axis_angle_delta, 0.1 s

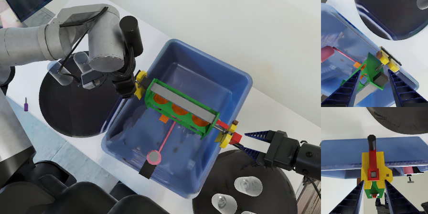R 427 -149 183, -8 74 -67, -100 -9 2, 44. L 348 249 256, 0 0 -100, 68 73 0, 58. Camera 190 22 935, 23 16 -96, 57 -82 0

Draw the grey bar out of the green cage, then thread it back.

right position: 0.3 -1.3 1.2; rotation: -0.28 -0.37 -0.89 0.4; gripper: 4.5
left position: 1.2 -0.6 0.2; rotation: -0.01 0.01 -1.00 8.4; gripper: 6.0
